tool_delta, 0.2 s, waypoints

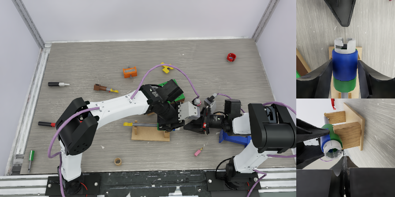R 152 900 397, -94 26 24, 25 96 -7, 0. L 84 870 393, 51 86 -2, -5 1 -100, 41. Camera 959, -1 86 51, 100 1 0

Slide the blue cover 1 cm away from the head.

R500500500500500500501 L500500500500500500512
